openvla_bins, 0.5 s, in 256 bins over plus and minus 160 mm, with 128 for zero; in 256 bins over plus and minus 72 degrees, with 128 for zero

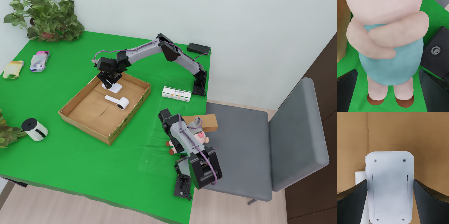R -352 -170 1305, -58 19 79, 49 -70 52, 64. L 58 156 1105, 39 31 86, 38 80 -46, 87. Camera 1093, 0 -54 -84

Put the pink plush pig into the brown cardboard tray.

128 132 134 128 129 127 147 128 133 135 125 129 127 255
